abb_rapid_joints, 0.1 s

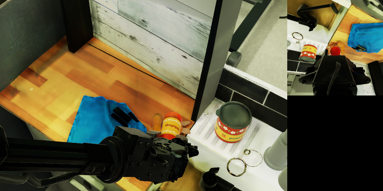R joints -36 -1 42 60 39 78, 287 -103 102, 59 20 -78, -34 94 -2, 26. Camera 21 -220 620, 50 31 -81, 52 -85 0
MoveAbsJ [-36.1,-0.5,42.1,59.8,38.9,78.2], vmax, fine, tool0;
g_MoveTo 25.8;

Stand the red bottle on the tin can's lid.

MoveAbsJ [-36.8,2.3,34.4,47.6,46.4,83.3], vmax, fine, tool0;
g_MoveTo 0.5;
